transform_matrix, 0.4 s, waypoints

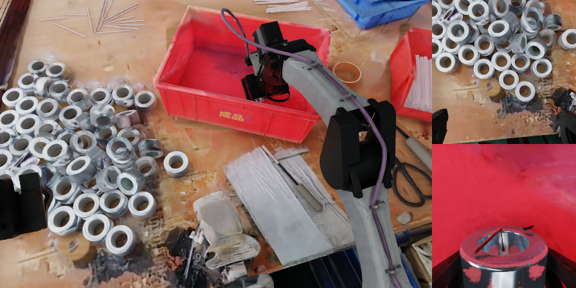R 586 -185 39, 36 3 -93, 10 -99 1, 60. L 273 289 311, 46 -1 -89, -1 -100 1, 90. Camera 100 37 702, 46 -9 -88, -20 -98 0
right matrix: 0.927 0.103 0.361 0.586 0.101 -0.995 0.026 -0.185 0.362 0.012 -0.932 0.039; gripper: 0.060
left matrix: 0.887 -0.009 0.461 0.273 -0.005 -1.000 -0.010 0.289 0.462 0.006 -0.887 0.311; gripper: 0.090

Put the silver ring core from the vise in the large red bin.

right matrix: 0.917 0.103 0.385 0.592 0.097 -0.995 0.035 -0.187 0.387 0.005 -0.922 0.036; gripper: 0.019
